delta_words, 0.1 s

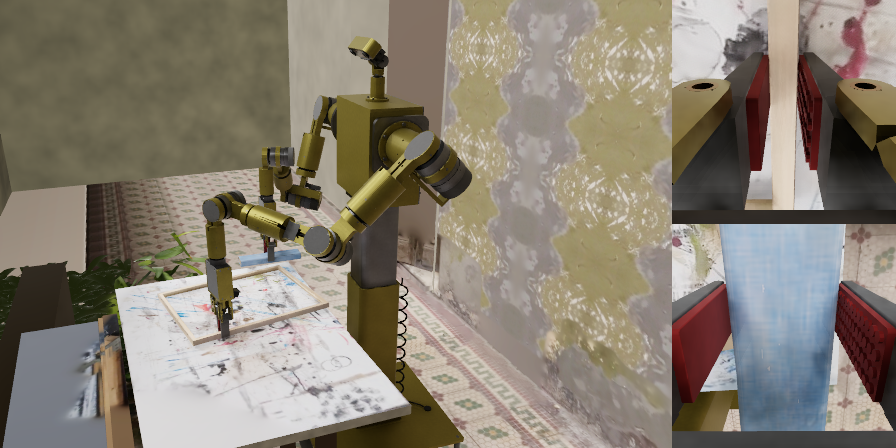R -232 802 1893, 0 100 0, -33 0 94, 47. L -310 834 1435, 1 100 -2, 52 -2 -85, 12. Base. Camera 859, 0 34 94, 100 0 0

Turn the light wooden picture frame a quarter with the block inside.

R right 2 down 1 tipaway 0 close 44 L left 8 down 1 away 2 cw 2 close 12 B500500500
